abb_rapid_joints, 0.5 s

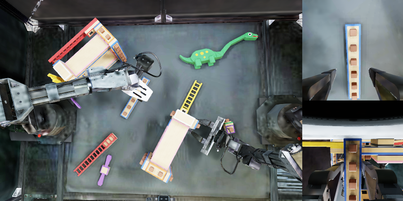R joints 32 26 59 61 -79 -4, -16 -105 53, 46 87 -17, -89 47 0, 31. L joints 18 10 18 0 60 -41, 114 113 75, 2 -3 -100, -53 -85 2, 52. Camera -6 5 862, 10 6 -99, 0 -100 -6
T_ROB_R: MoveAbsJ [32.3,26.4,59.0,61.5,-78.9,-3.6], vmax, fine, tool0;
T_ROB_R: g_MoveTo 30.8;
T_ROB_L: MoveAbsJ [18.3,9.9,18.4,0.1,59.8,-41.1], vmax, fine, tool0;
T_ROB_L: g_MoveTo 52.2;

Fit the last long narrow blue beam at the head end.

T_ROB_R: g_MoveTo 0.0;
T_ROB_L: MoveAbsJ [17.9,11.8,16.8,-0.3,61.8,-41.8], vmax, fine, tool0;
T_ROB_L: g_MoveTo 53.3;
